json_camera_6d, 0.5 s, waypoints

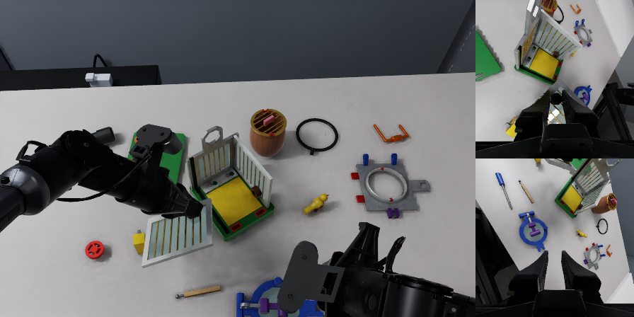R 125 168 574, -17 15 97, 37 -91 20, 25. L -80 78 680, 60 34 72, 72 18 -68, 20. Camera 719, 0 -59 -81
{"right": {"position": [0.125, 0.168, 0.574], "rotation": [-0.915, -0.393, -0.096, 0.368, -0.907, 0.205], "gripper": 0.025}, "left": {"position": [-0.080, 0.078, 0.680], "rotation": [0.357, -0.924, 0.138, 0.716, 0.176, -0.675], "gripper": 0.020}}

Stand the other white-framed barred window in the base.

{"right": {"position": [0.100, 0.157, 0.561], "rotation": [-0.947, -0.228, -0.227, 0.212, -0.973, 0.092], "gripper": 0.025}, "left": {"position": [-0.023, 0.097, 0.652], "rotation": [0.347, -0.916, 0.200, 0.640, 0.076, -0.764], "gripper": 0.000}}
